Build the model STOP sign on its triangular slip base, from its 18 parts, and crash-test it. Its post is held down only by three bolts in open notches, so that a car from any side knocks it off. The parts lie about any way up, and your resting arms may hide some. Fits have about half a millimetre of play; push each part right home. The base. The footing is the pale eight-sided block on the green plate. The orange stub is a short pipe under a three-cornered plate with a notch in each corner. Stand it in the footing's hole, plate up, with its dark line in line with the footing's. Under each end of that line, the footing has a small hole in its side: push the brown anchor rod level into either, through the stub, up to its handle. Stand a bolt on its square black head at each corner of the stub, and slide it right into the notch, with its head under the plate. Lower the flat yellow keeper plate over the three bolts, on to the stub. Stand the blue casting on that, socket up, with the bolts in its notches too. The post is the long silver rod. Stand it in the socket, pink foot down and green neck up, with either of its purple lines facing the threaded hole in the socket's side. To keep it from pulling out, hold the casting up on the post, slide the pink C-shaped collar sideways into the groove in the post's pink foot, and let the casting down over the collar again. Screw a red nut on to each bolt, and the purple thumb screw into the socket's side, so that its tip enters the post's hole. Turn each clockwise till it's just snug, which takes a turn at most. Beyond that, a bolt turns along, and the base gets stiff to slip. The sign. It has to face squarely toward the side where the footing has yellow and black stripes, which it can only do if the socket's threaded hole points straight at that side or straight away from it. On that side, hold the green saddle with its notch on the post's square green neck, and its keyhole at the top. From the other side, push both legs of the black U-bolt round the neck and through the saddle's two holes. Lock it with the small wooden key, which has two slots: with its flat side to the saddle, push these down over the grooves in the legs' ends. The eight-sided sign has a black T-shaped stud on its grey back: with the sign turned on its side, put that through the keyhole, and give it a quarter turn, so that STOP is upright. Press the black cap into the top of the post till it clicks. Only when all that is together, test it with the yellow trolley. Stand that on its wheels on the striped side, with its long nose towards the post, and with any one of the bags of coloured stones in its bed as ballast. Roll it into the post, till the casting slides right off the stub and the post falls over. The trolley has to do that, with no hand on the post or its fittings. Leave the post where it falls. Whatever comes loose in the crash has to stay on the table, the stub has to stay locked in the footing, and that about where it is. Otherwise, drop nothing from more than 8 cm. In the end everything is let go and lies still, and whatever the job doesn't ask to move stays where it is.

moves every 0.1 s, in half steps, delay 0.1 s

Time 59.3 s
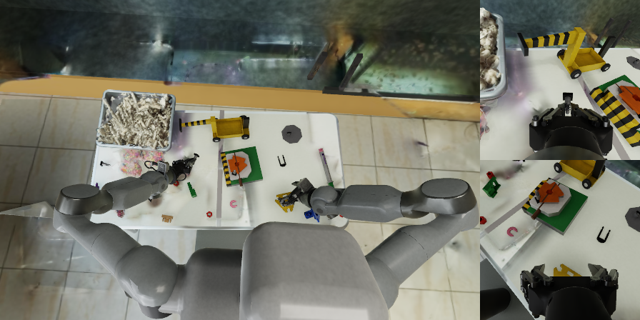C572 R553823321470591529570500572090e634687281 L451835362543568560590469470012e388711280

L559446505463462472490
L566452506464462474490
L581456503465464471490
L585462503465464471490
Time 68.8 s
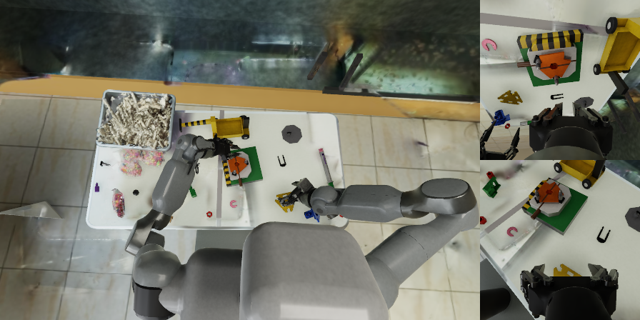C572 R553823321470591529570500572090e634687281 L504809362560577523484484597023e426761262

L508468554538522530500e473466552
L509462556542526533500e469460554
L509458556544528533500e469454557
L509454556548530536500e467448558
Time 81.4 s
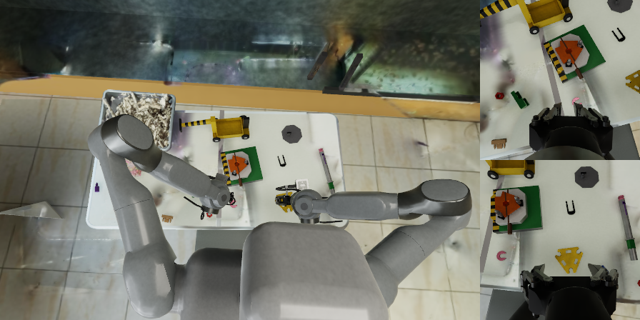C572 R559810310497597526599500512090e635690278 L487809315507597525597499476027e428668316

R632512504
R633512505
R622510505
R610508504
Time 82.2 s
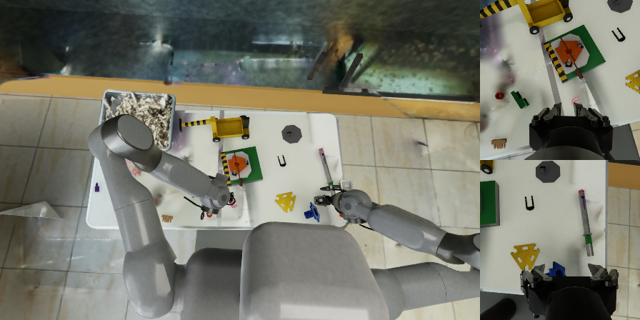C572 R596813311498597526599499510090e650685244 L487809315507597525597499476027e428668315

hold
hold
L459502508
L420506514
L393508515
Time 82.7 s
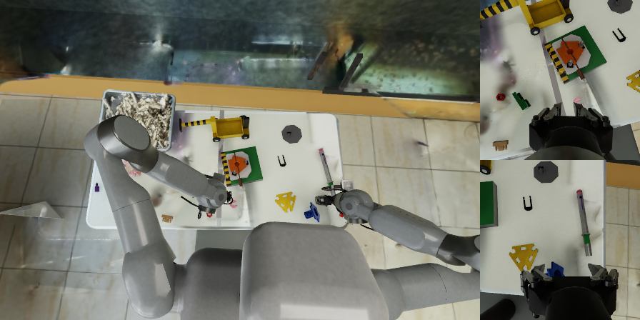C572 R596813311498597526600499510090e650685243 L483809316508597525597498475027e425666314

L396508513
L397506515
L396506517
L397506519e437484452
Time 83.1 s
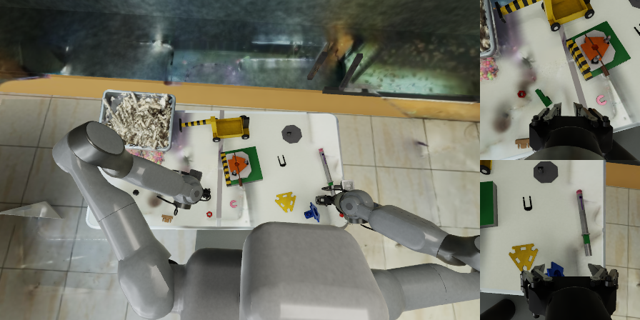C572 R597813311498597526600499510090e650685243 L463811319508597524597498475027e412662306

L396508517e439488451
L396508517
L396508520
L404506518
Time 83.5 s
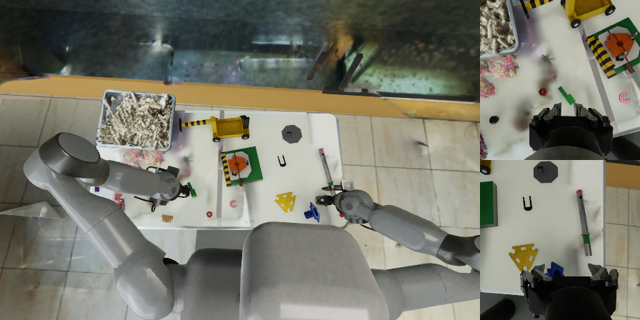C572 R597813311498597526600499510090e650685243 L443812322508597524597498475027e401659297

L414504517
L443502511e466502466
L462502509e468508469
L485500506
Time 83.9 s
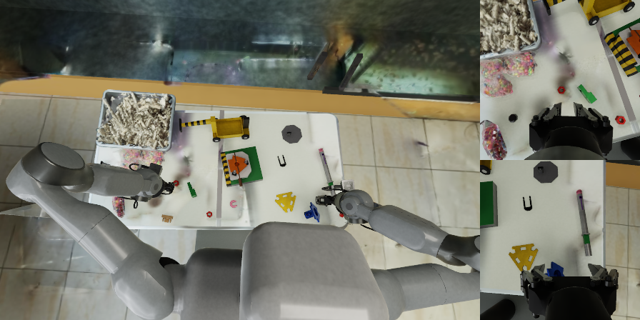C572 R597813311498597526600499510090e650685243 L428813325507597524597499475027e395658291

L496498505
hold
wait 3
L496502500498502501500
L490504503497504504500
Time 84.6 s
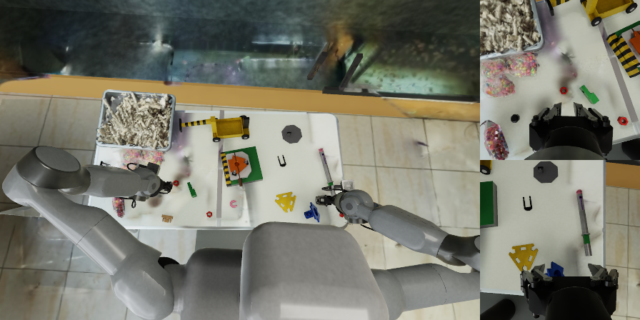C572 R597813311498597526600499510090e650685243 L427813325507597524597499476027e394659289

L486506507498506505500
L487506505497506504500e491510496
L488506504499506503500e486512491
L489506506500504504500
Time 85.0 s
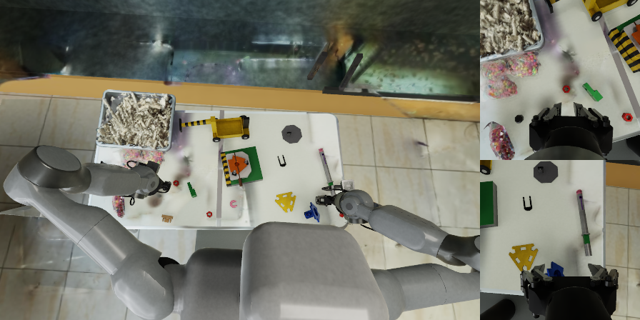C572 R597813311498597526600499510090e650685243 L425814326506597522596501472027e394659290

L489506506
L488506508500504504500
L488506506498506505500
L488506504497506504500e494510497
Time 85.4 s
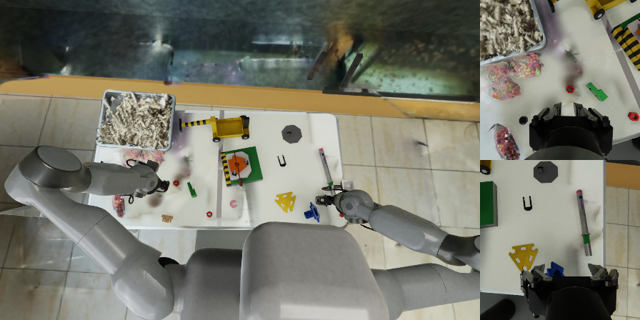C572 R597813311498597526600499510090e650685243 L423815327504597522595504469027e394660290

L489506506499506503500e489512492
L489506506499504503500
L489504506498504505500
L488506506498504505500
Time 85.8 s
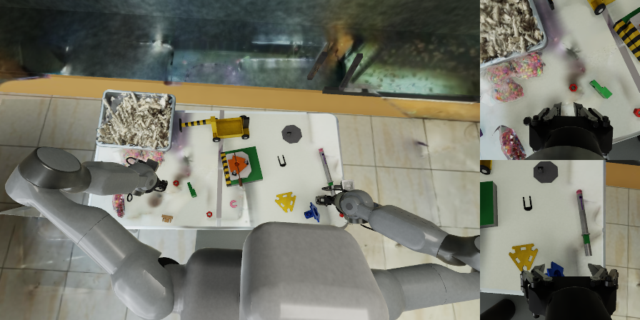C572 R597813311498597526600499510090e650685243 L420816327502598521594505465027e393662290

L489506506500504504500
L489506506500506504500e497508499
L489506506497506504500e497508499
L488506506499504503500
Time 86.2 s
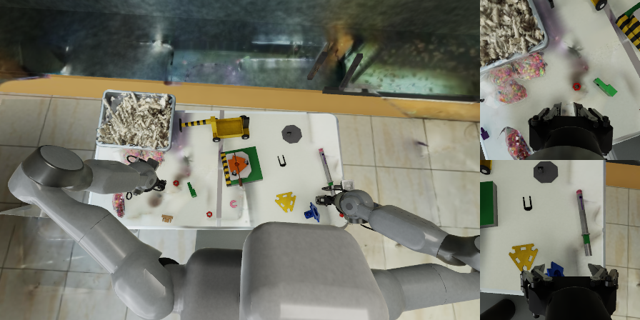C572 R597813311498597526600499510090e650685243 L418817328499598520592508462027e394662291

L488504508500504504500
L488506504498504505500
L487506505498506505500
L488506506500506504500
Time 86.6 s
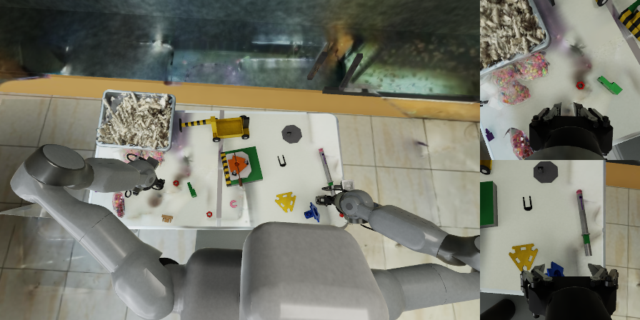C572 R597813311498597526600499510090e650685243 L416818329497598519591510459027e394663292

L487506505499504503500
L488506502497504504500
L487506505498504505500
L488506504498506505500e499508503
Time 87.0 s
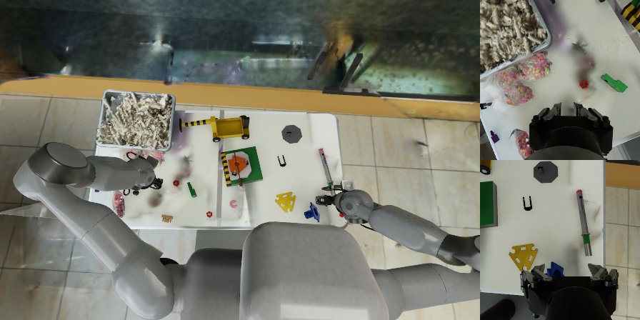C572 R597813311498597526600499510090e650685243 L413819330496598518589512456027e395663293

L488506504498506505500e497508499
L488506506499504503500
L488506506499504503500
L487506505500504504500
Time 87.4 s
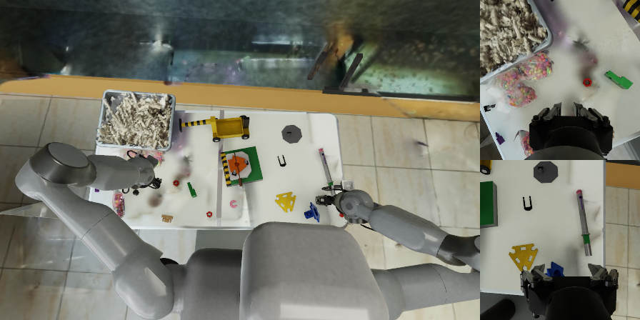C572 R597813311498597526600499510090e650685243 L411820331494598517587514453027e396664294

L488506504498506505500
L487506505498506505500
L488506506498506505500
L488508502497504504500
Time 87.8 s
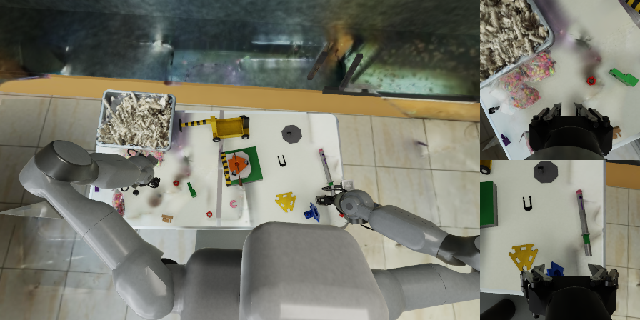C572 R597813311498597526600499510090e650685243 L409821332491598517585517449027e397665295

L488508502497504504500
L486506503498504505500
L487506505500506504500
L487506505500506504500
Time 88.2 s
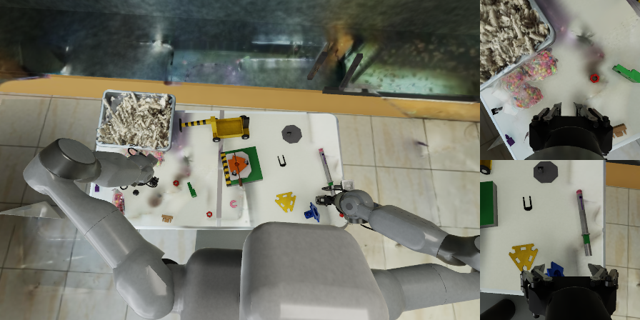C572 R597813311498597526600499510090e650685243 L407822333489598516583518447027e398666297

L488506502498504505500
L488506504497506504500
L488506506497506504500e498508501
L485506506498504505500e498510501
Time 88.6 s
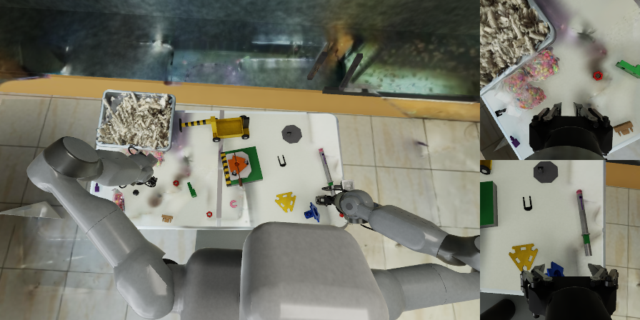C572 R597813311498597526600499510090e650685243 L404823334487598515580520443027e400666298

L491506505500504504500
L489506506500506504500
L489506506499506503500
L487506505497504504500
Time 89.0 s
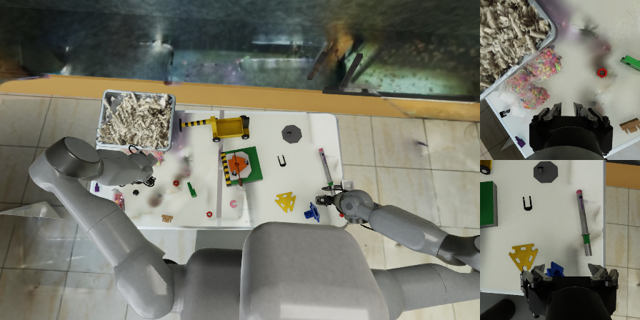C572 R597813311498597526600499510090e650685243 L402824335484598515577522440027e400668299

L487506505498504505500
L489506506500506504500
L488508504500506504500
L487506505498504505500
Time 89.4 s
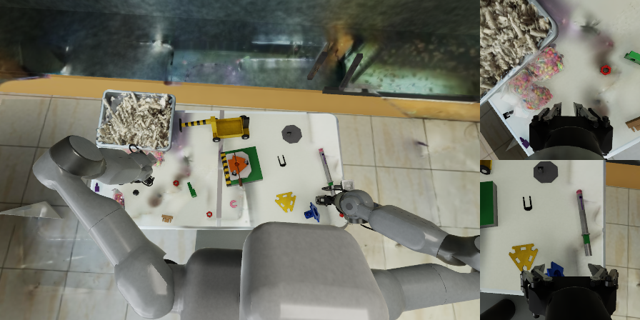C572 R597813311498597526600499510090e650685243 L400825335482597515575523438027e401668300

L487506505498504505500
L487506505497506504500
L488508502497506504500
L488506506500504504500
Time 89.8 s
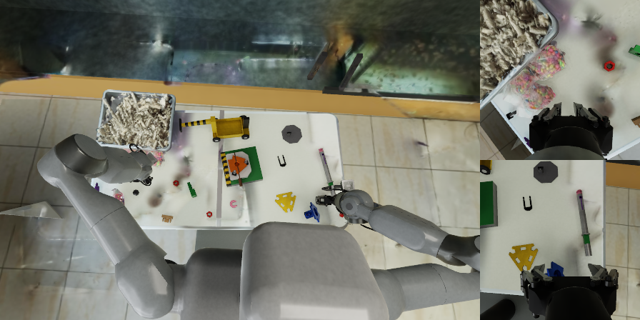C572 R597813311498597526600499510090e650685243 L397826336480597514572525435027e403669301

L488506504500504504500
L487506505498506505500
L489506506498506505500
L489506506498506505500
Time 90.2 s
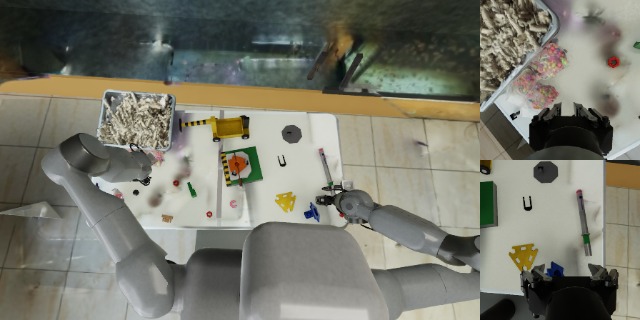C572 R597813311498597526600499510090e650685243 L395827337478596515569526432027e404671303

L488506502497504504500e498508501
L486506503499504503500e498508501
L489506506499504503500
L488506504498506505500
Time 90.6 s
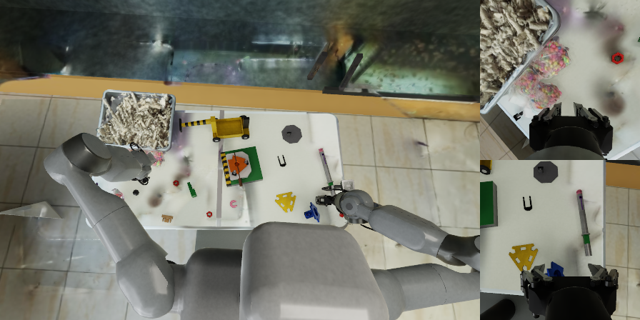C572 R597813311498597526600499510090e650685243 L392828338476596514566527430027e404672303

L489506506498506505500
L487506505498504505500
L487506505500504504500
L488506504499506503500
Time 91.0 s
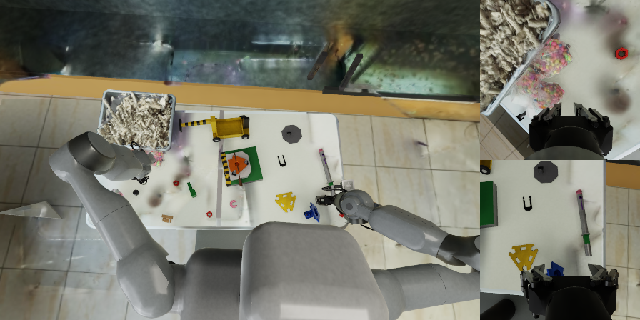C572 R597813311498597526600499510090e650685243 L390829339473595514563529428027e406673305

L488508502497506504500
L488506506498506505500
L489506506498506505500
L488506504498504505500e498510501
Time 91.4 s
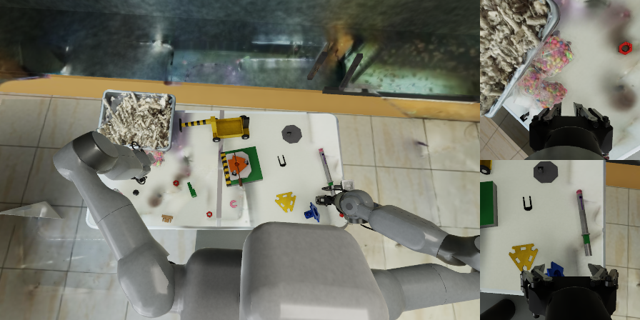C572 R597813311498597526600499510090e650685243 L388830340471595515559530425027e407674306

L487506505500504504500e497510499
L489506506499504503500
L488506504499506503500
L489506506498506505500
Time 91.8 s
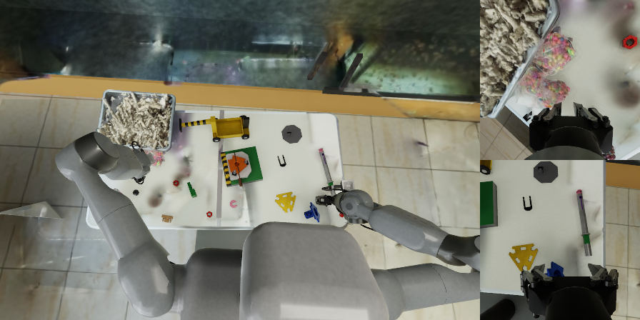C572 R597813311498597526600499510090e650685243 L385831341469594515556531423027e408676306

L488508504498504505500
L489506506499506503500
L488506504499506503500
L488506504498504505500
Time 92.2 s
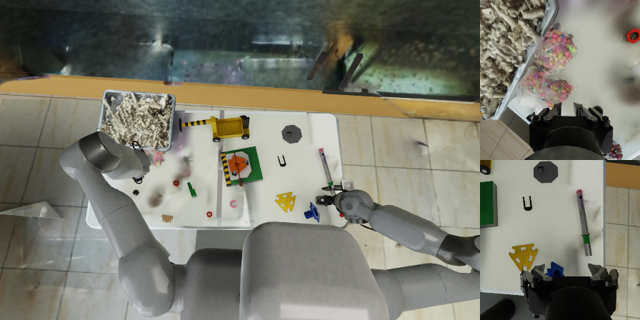C572 R597813311498597526600499510090e650685243 L383832341467593515552531421027e409677307

L489506506498504505500
L489506506497506504500
L488506504497506504500
L493504504e496508497
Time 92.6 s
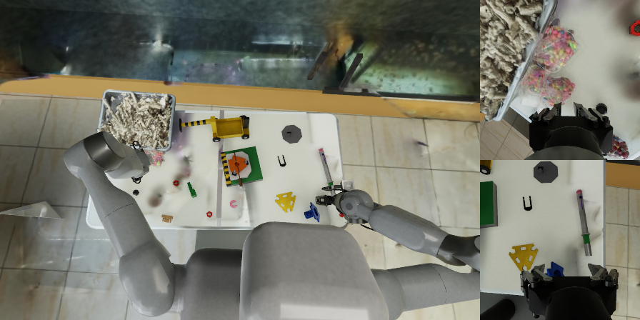C572 R597813311498597526600499510090e650685243 L381833342465592515548532418027e410679308

Le494504497
hold
L502502499
L502502499
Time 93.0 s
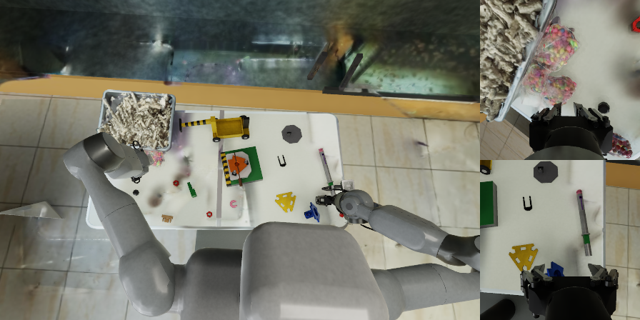C572 R597813311498597526600499510090e650685243 L380833343464592515547532418027e410680308

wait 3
L497504504501502502500
L492506506502504504500
L490506507502506504500
L490504507500506504500
L488504506498504505500
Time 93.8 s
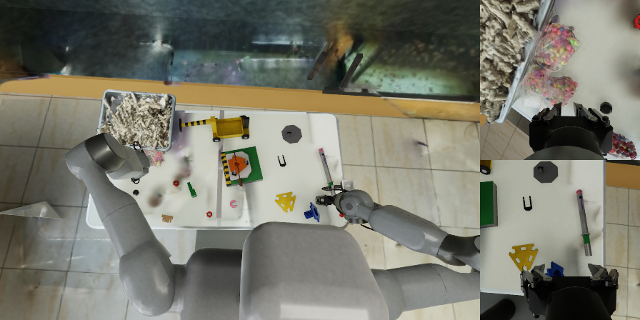C572 R597813311498597526600499510090e650685243 L379834343463591517545533417027e410681308

L488504506498504505500
L485504506498506505500
L486504503498506505500
L488504504497506504500
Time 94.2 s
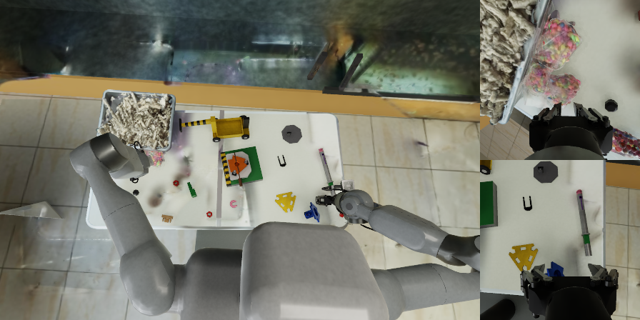C572 R597813311498597526600499510090e650685243 L376835344460590517541534415027e412683309

L489504506499506503500
L486504507500504504500e496510497
L487504505498504505500
L488504504498504505500
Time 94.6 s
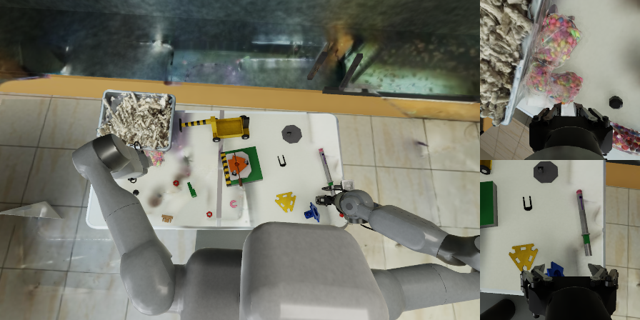C572 R597813311498597526600499510090e650685243 L374836345458589517537534414027e412685310

L489504506500506504500
L488506506500506504500
L487504505498506505500
L488504506497506504500
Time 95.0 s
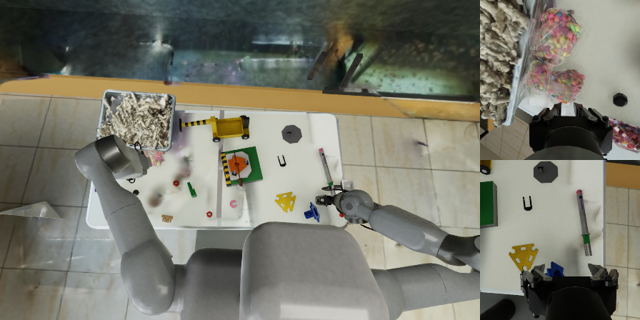C572 R597813311498597526600499510090e650685243 L372837346456588518533535412027e413687310

L488504506497504504500
L485504506498504505500
L489504506498506505500
L488504504498506505500e495510496
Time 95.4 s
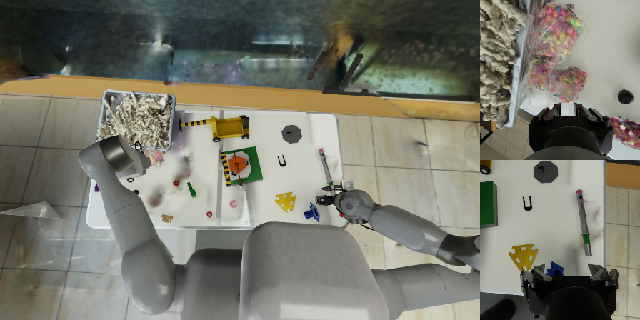C572 R597813311498597526600499510090e650685243 L369838347455587518529534411027e414689310

L487504505500506504500e493510495
L488506504499504503500
L487504505499504503500
L488504506498506505500
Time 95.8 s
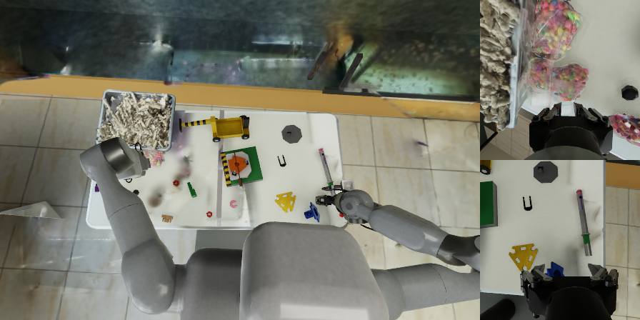C572 R597813311498597526600499510090e650685243 L367839348453586519525534409027e413691310

L488504506498506505500
L489506506498506505500
L488504506500506504500
L489504506500506504500
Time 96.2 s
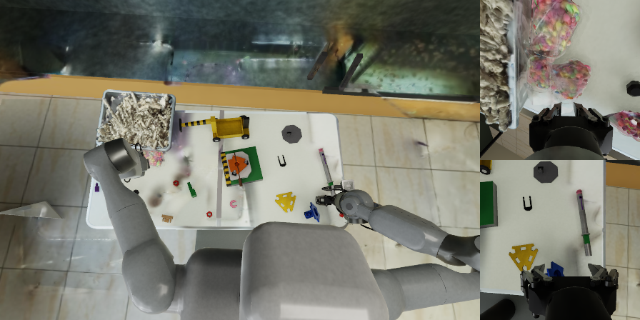C572 R597813311498597526600499510090e650685243 L364840349451585520521534408027e415693310

L488504506497506504500
L489504506497506504500
L488504508500504504500e495512496
L489504506500504504500e493512495
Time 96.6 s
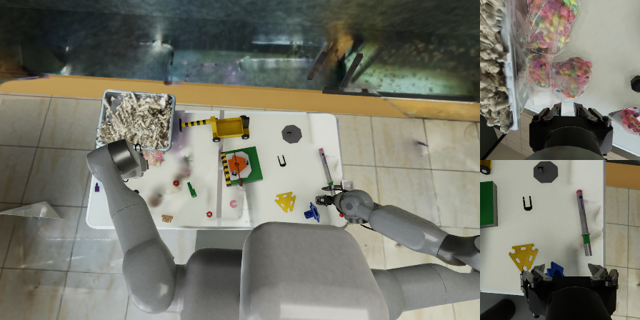C572 R597813311498597526600499510090e650685243 L362841350449584521516533407027e415695311

L488504504500504504500
L487504505498506505500
L488506506497506504500
L490504507497506504500
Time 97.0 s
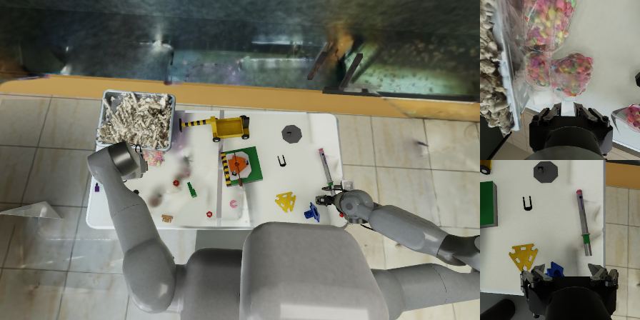C572 R597813311498597526600499510090e650685243 L360842350448582522513533407027e415697310

L488504506498506505500
L489504506498504505500
L487504505500504504500
L488504506500506504500e495512494
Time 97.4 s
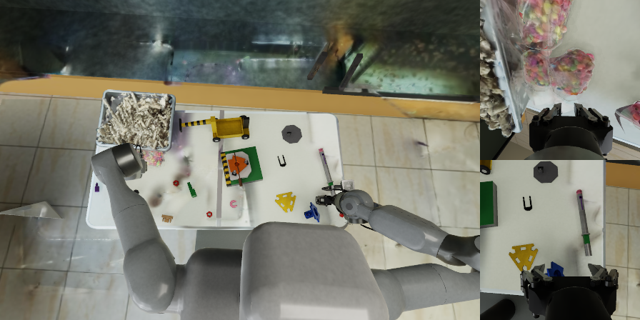C572 R597813311498597526600499510090e650685243 L358843351446581523509533406027e416700310

L487504505498506505500
L488504504497504504500
L490504507499506503500
L490504507500506504500
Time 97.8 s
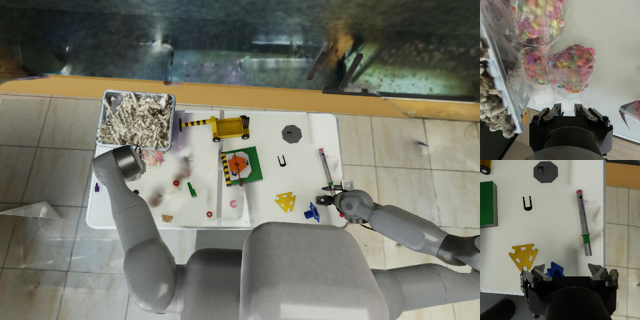C572 R597813311498597526600499510090e650685243 L355844352445580524504532405027e416702309

L487506505498504505500
L488504508498506505500
L488502508500506504500
L489504506499506503500e495512494
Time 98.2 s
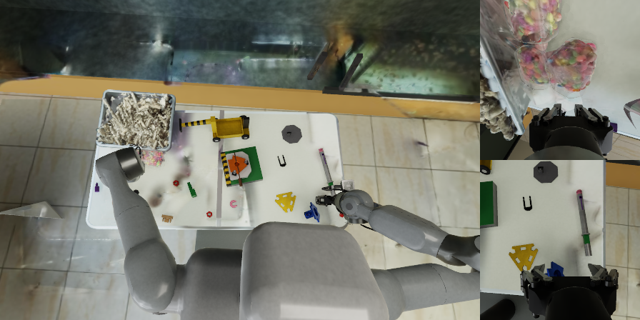C572 R597813311498597526600499510090e650685243 L353845353443578526500531405027e416705309

L489506506497506504500
L488504506498504505500
L490504507500504504500
L490504507500506504500
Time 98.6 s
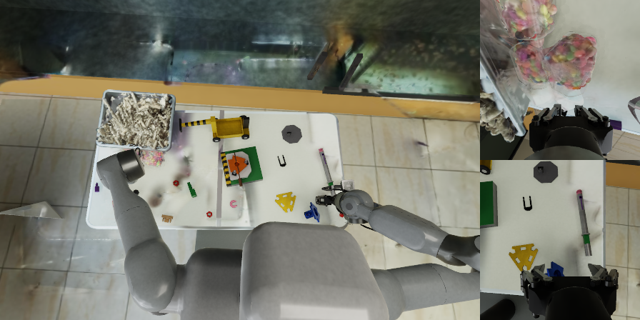C572 R597813311498597526600499510090e650685243 L350846354442577527496530405027e416707308

L489504506497506504500
L489506506497506504500
L488504508500506504500e494514492
L489504506498506505500e493514490
